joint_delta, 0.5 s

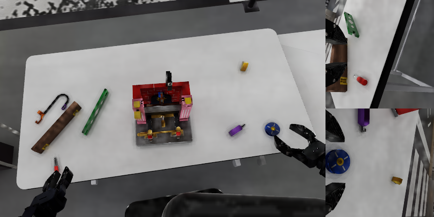R joints 34 -31 -15 -76 -23 -19 36, 284 -447 53, 81 31 -49, 37 -93 2, 73. L joints -6 85 -83 -113 -92 43 -19, 284 389 89, 75 -6 -66, -15 96 -25, 33. Camera 141 58 925, 35 -7 -93, -19 -98 0

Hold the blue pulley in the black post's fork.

R500500500500500500500501 L491499506548477459478499
